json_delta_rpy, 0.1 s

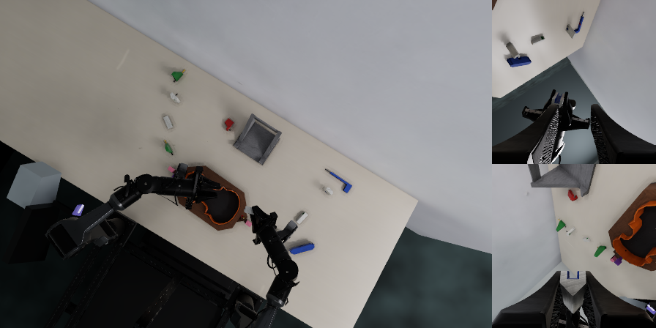R 348 -142 258, 44 77 -46, -70 -3 -71, 20. L 345 9 293, 39 -83 -40, 81 10 57, 34. Camera 399 -84 1314, 7 5 -100, 50 -86 -1

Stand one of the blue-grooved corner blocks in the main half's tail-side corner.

{"right": {"position": {"x": 4.7, "y": 6.4, "z": -1.9}, "rotation": {"roll": 0.4, "pitch": 0.1, "yaw": 0.0}, "grip": 0.00}, "left": {"position": {"x": 0.5, "y": -2.5, "z": -0.4}, "rotation": {"roll": 0.9, "pitch": -1.2, "yaw": -0.5}}}
